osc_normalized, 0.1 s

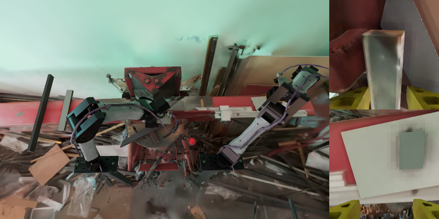R 300 -614 96, 19 4 -98, -8 -100 -5, 46. L 224 22 33, 28 -7 -96, -96 3 -29, 33. Camera -183 -44 919, 47 1 -88, -2 -100 -2

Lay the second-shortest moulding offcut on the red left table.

[-0.030, 0.069, 0.032, 0.021, -0.011, 0.009, 0.02, 0.000, 0.000, 0.000, 0.000, 0.000, 0.000, 0.37]
